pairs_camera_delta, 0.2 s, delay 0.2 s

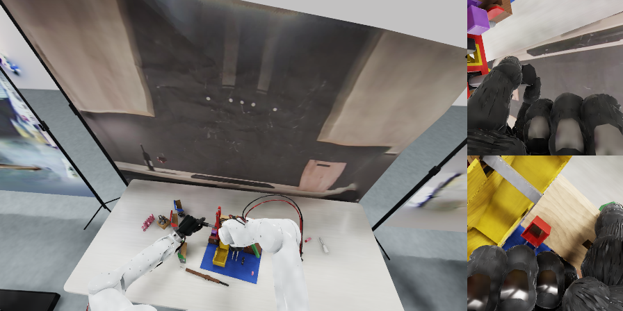R 34 420 1190, 31 -31 90, 12 -93 -36, 46, tips -13 -111 187, -15 -174 186, -4 -125 121, 9 -127 110, 20 -126 101. L -172 379 1227, 77 29 57, 22 -96 18, 17, tips 6 125 183, 0 162 182, 1 125 124, 13 124 111, 23 124 101. Camera 1274, 1 -71 -71

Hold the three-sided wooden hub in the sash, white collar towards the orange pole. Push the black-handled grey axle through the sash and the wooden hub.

R: rotation rx=+0.0 ry=-0.1 rz=+0.0 grip=-46 thumb thumb_x=-1 thumb_y=-1 thumb_z=+0 index index_x=+0 index_y=+0 index_z=+0 little little_x=+0 little_y=+0 little_z=+0 | L: position x=+15 y=+3 z=-3 rotation rx=+0.0 ry=+0.4 rz=+0.3 grip=-17 thumb thumb_x=+0 thumb_y=+0 thumb_z=+0 index index_x=+0 index_y=+0 index_z=+0 little little_x=+0 little_y=+0 little_z=+0
